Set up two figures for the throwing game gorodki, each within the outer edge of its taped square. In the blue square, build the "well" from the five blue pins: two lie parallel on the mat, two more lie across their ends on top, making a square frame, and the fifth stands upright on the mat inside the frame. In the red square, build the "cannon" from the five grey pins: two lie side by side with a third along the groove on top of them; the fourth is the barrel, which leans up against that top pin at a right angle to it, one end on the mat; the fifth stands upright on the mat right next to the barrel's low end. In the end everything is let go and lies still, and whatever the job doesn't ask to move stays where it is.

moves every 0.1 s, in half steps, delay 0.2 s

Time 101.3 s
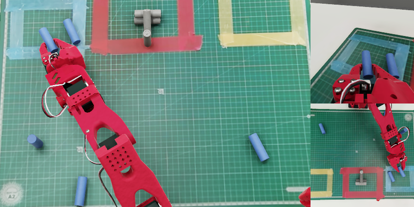C574 R447713339455550574588512546015

R505502518502504502490
R506500512
R506496508
R504494506
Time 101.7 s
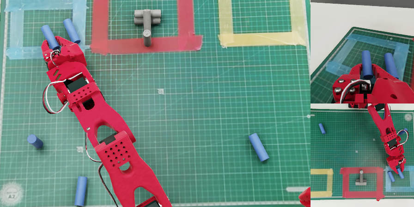C574 R447714341456551574589512544015

R504494504
R504494504
R504496504
R504498504
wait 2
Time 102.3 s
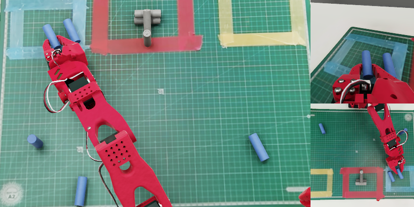C574 R448714341456551574589512544015

hold
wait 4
R502510498500502502490
R504518496500502504490
R500516496502500502490
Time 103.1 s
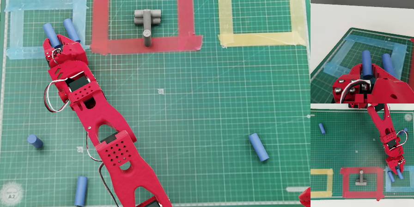C574 R448714342456549575589513543015

R498518494500498500490
R498512498
R498512496
R498510496
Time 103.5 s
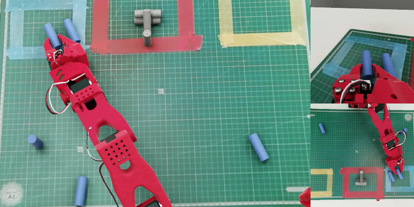C574 R448716342456548576589514543015

R496504498
R498504496500498498514
R498502496
R498502498500498500507
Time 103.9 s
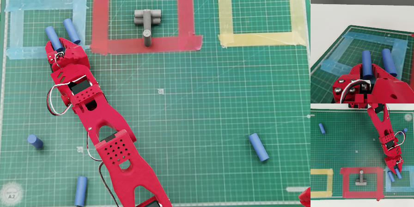C574 R448717341456549575589514543016

R498504498
R498504496
R498502496
R498502498
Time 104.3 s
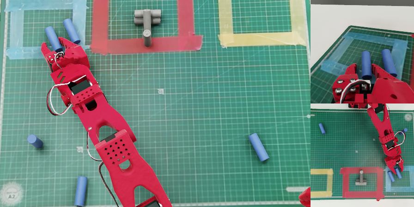C574 R448717341456548576589514543024

R498504498
R502500500498500498500
R508496504500502500500
R512480492
R517464483
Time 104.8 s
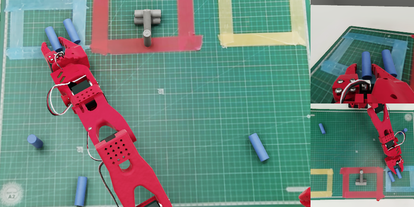C574 R448717341456548576589514543024

R533464477494506498535
R549478474484510493535
R561488472480514491525
R565492468480516493507
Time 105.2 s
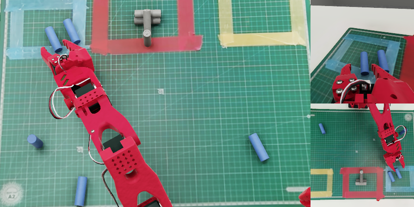C574 R454711337460553575591513540051

R567498466480516491500
R565498466480516493500
R565500466478518493500
R559500468480516493500
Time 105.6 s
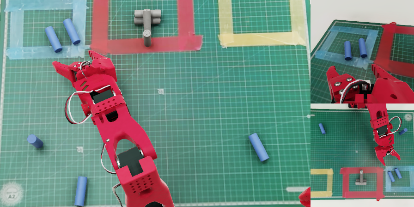C574 R467708330470564571595513528058

R559500468482518495500
R563500466480522495500
R553502472482518495500
R553500472484520497500
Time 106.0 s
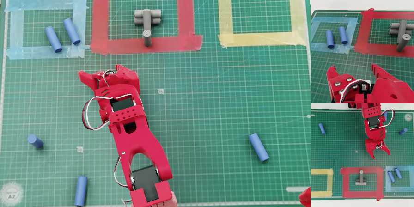C574 R479708324482574564598512514058

R561502466480524497500
R547502476484518497500
R545500476484520499500
R557500468480526499500
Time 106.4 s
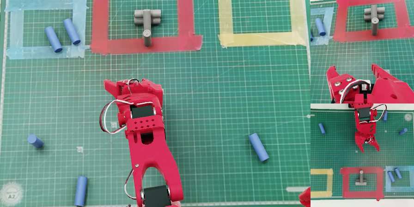C574 R490708318492581558599510500058

R541502479488520500500
R537502479488520502500
R553502470482528501500
R561500470482532501500
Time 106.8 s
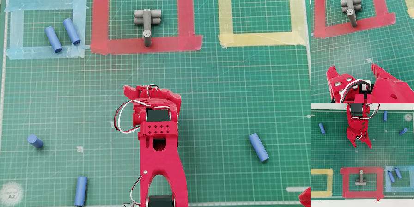C574 R499708313500587549598509484058

R557498472484532501500
R555500472484532503500
R555502472482534505500
R553500474484534505500
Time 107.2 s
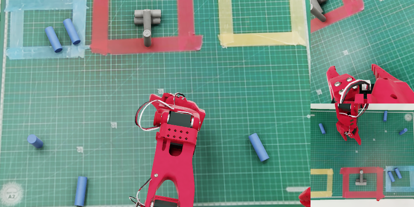C574 R511709306508593535592507461058

R553500474488534506500
R551502474486534507500
R551502474486534507500
R551500474488534508500
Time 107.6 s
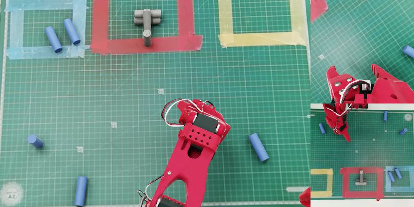C574 R521709301511597523580505440058

R551502474488534510500
R553504476488534510500
R551504476490532510500
R533500485494520506500
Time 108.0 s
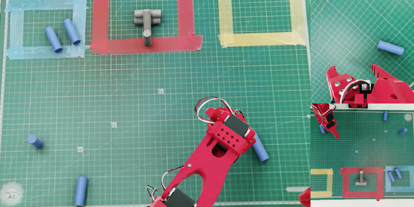C574 R532710295509599511563503423058

R526502487494516506500
R529504485494518508500
R531504485496520506500
R524504489496516504500
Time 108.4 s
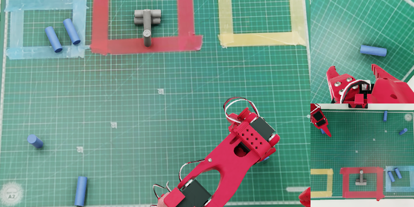C574 R538711291505600504552501415058

R514502495498508502500
R512502494498506502500
R512504492498508502500
R514506493498508502500
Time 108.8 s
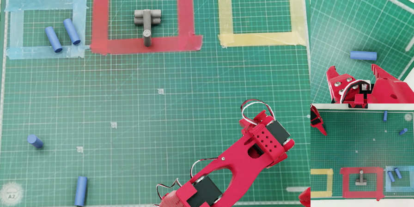C574 R541711290503600502546501411058

R514506495498508502500
R514506495498508504500
R512504494498508502500
R508502496
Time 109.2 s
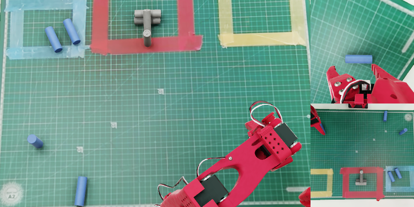C574 R544713289500600500542500409058

R504500498
R504498500
R504498498
hold
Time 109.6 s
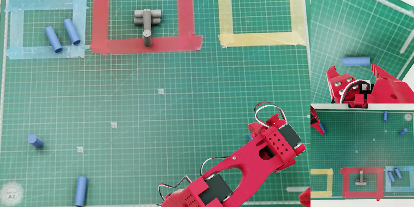C574 R544713288500600500541500409058

hold
hold
hold
hold
hold
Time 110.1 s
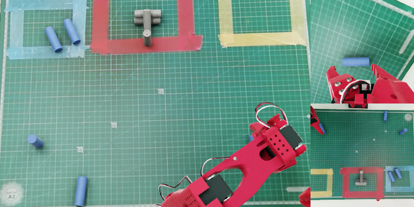C574 R545713288500600500540500408058

R500510500
R498518500
R498522500
R496526498
R496520498
R494512498
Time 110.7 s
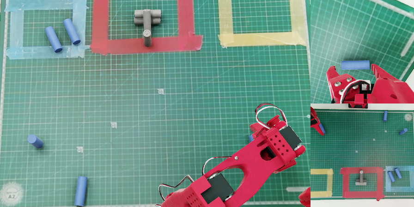C574 R545716288501600501540500408058

R494506502498496502500
R492502508498494502500
R494500508500494500482
R496500504500496500482
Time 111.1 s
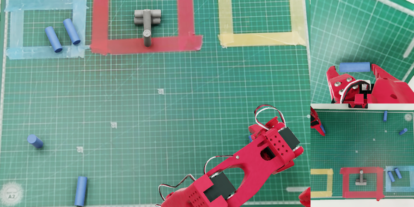C574 R545718288500600500540500408058

R496500504500496500487
R498500504500498500492
R498500504500498500492
R496500504500496500492
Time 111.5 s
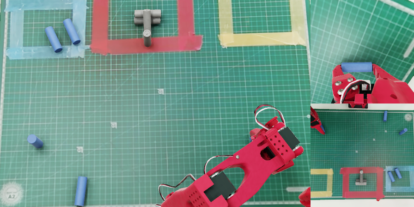C574 R545718288500600500540500408048

R492492506500494498490
R490484504502492498490
R477480515506482492490
R465478525510472486490
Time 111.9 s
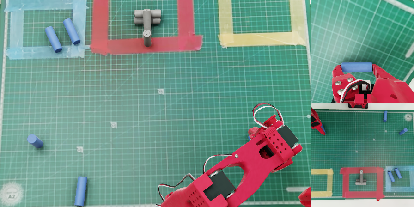C574 R544717289501600501542500409048

R457482528512468486490
R455488528512468486490
R453492528512466488490
R453494526512466488490
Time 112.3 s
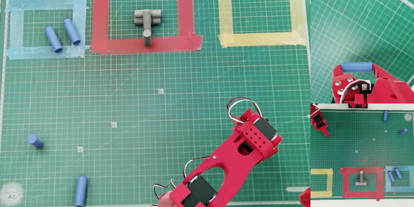C574 R536713295509599510558503419048

R453494528514466489490
R453496526514466489490
R453496526514466491490
R453496526514468491490
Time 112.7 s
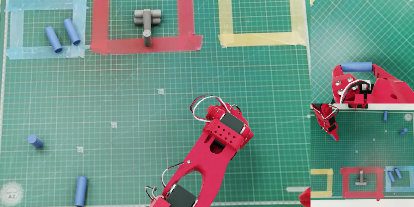C574 R527711302514596523576505435048

R453496528516466491490
R451496528516466491490
R451496530518468493490
R451496530518468493490
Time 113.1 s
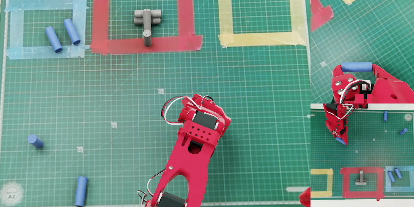C574 R517710308513592538589506454048

R449500528516468493490
R447504528516468495490
R447500532518468495490
R445496536522468495490
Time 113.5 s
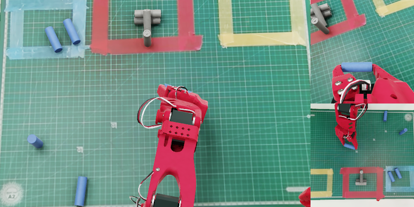C574 R507708316507583555597507476048

R441494538524470497490
R441496536524472497490
R441494540526472497490
R438494542526474499490
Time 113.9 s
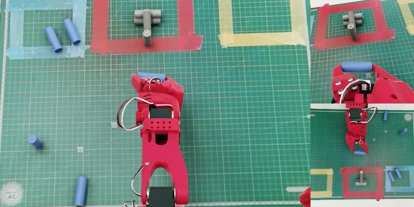C574 R495708323497574567600507497048

R461496525516484499490
R461496525516484499490
R447496536524480501490
R457496526518484501490
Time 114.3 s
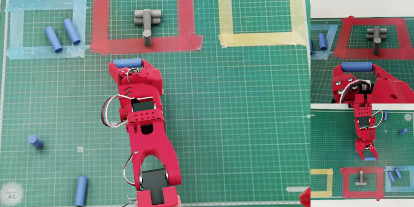C574 R486707329487564575599506512048

R459496527518486501490
R445496536526482501490
R453496528520484501490
R455496528520486503490
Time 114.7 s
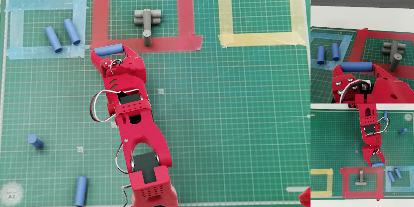C574 R475707336476552582597505525048

R443496536526484505490
R449498530522486503490
R459498527520490503490
R459500527518490503490
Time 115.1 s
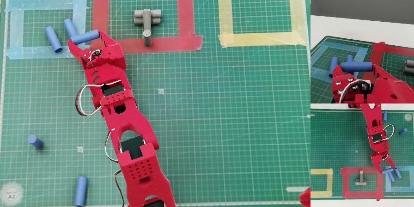C574 R466707343468540586594504533048

R461502523516490503490
R469498519514492502490
R476498513512494500490
R486496507508496500490
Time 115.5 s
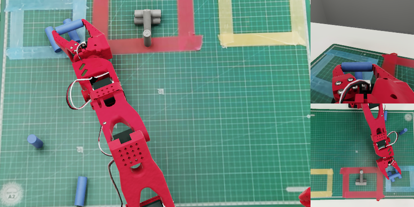C574 R459708348462530588592503539048

R490502506506496500490
R486506505506496498490
R486506505504496498490
R486502505506496500490
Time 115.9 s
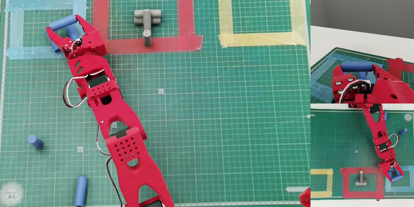C574 R456708349461526588591502540048

R486506505506496500490
R486506504506496500490
R492500502
R496498500
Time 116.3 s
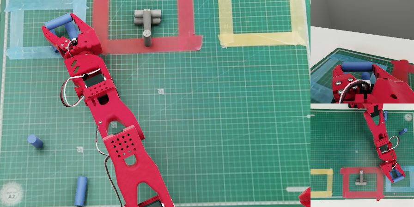C574 R454710350459523588591502542048

hold
hold
hold
hold
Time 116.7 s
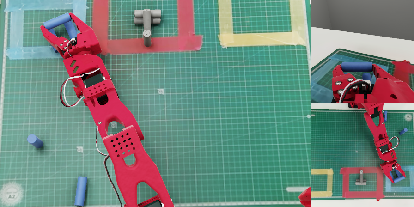C574 R454710351459523588591501542048

hold
hold
R498506500
R498510502
R502512502
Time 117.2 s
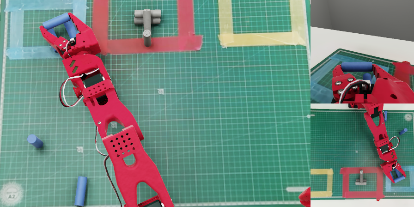C574 R453709351458522588590501543048

R504508504498502500490
R504508504
R504506502
R504504502
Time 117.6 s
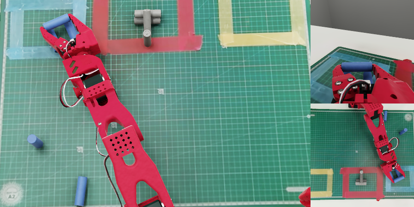C574 R453711351458523588590500543048

R504504502
R502500502500502502514
R504496502
R504498502500502502508
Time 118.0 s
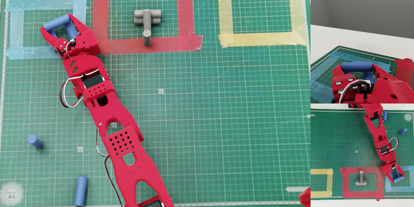C574 R453712351458523588590500543050

hold
R504502500
R504502500
R504506500
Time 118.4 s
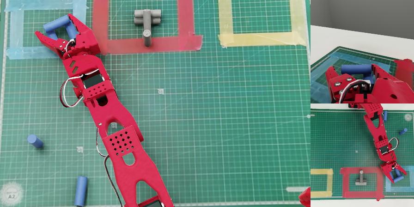C574 R453712351458522588590500543059

R506502502
R510494506502504500500
R514480493
R517466479
R503462460496496500465
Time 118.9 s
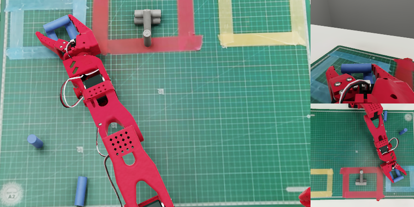C574 R453711350458523588590500543059

R490470446492490498465
R486476435490488496475
R481484427490484494492
R487488427490486494500
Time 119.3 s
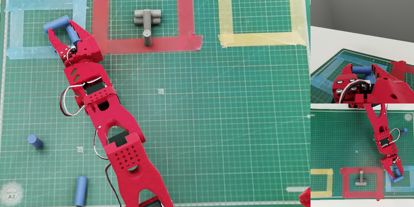C574 R454703341455527585589500546025

R492494454494490498500
R490498454494490496500
R488500438490486494500
R485496425488482494500
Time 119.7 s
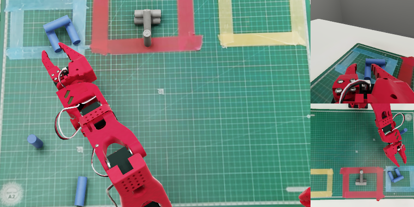C574 R452701330450533580585500553024

R494502452492488494500
R490502452494486494500
R488502434490482494500
R487502423490478494500
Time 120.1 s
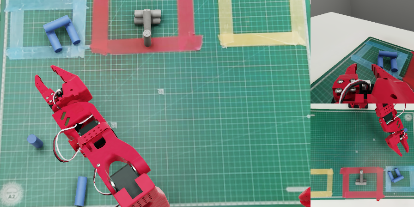C574 R449700318443538573579500561024

R494502454494486494500
R492506456494486494500
R490506448494482494500
R492508446494482494500
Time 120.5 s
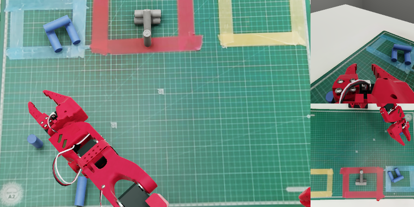C574 R447700307437543564571500570024

R495508458494486496500
R495506472496490496500
R497510478496492496500
R497512478496492496500
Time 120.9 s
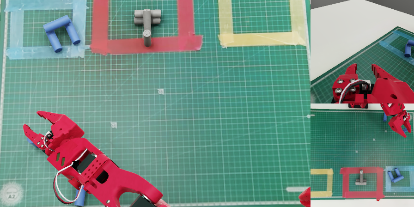C574 R445701298432548556564500577024

R499512480498494498500
R499508484498494500500
R499510484498494498500
R497508484500494498500
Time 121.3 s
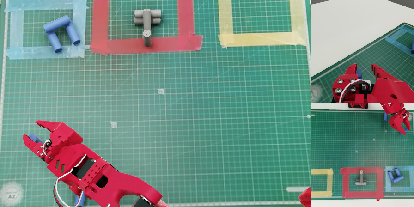C574 R445704295431551552561500579024

R497510484498494498500
R498508488
R500504492
R500502496
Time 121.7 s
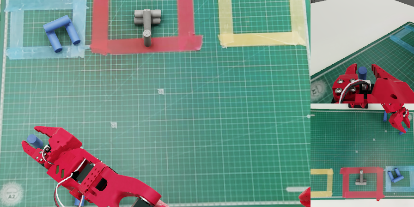C574 R444704293430551550558500581024

hold
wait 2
R498508496
R500514498502498500500
R502524498
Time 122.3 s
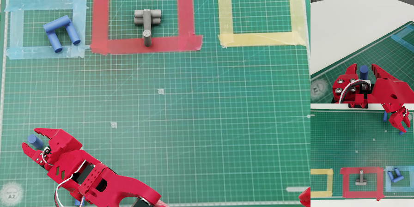C574 R444704292429549550558500582024

R502524498
R502518498
R502512498
R500506498
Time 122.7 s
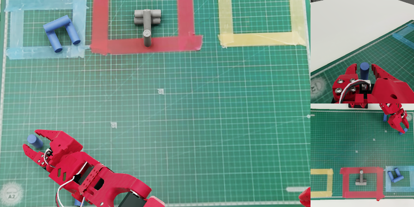C574 R444708292429550550558500582024

R498504494500498500500
R498502496500498500485
R500502498498500498485
R500502498498500498490
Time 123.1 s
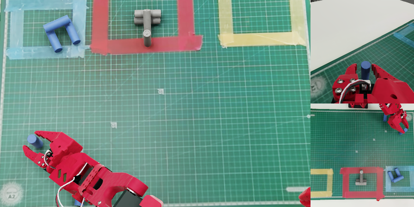C574 R443708292428549549557500582019

R500502500500500498494
R500502500500500498494
R500500500500500500494
R502488510500504500490
R501474520502508502490
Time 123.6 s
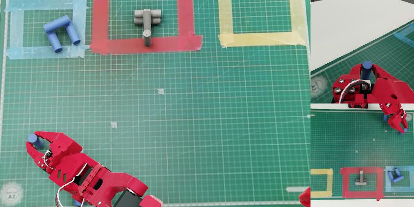C574 R443708292428549549557500582015

R506470544502516502490
R512468568502524500490
R512470568500524500490
R510474568502522502490
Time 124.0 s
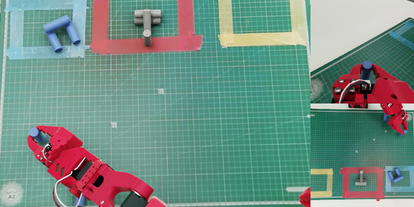C574 R445706298434553554563500577015

R511480574504524502490
R515486579502524502490
R510488554502516502490
R510490554502516502490
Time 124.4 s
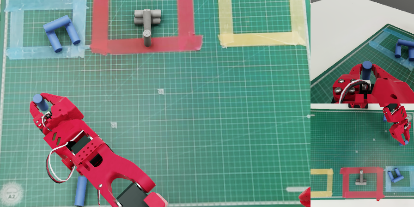C574 R447701311442551564574500567015

R514492569502518502490
R517490581504520502490
R510492552504512502490
R512496550502512502490
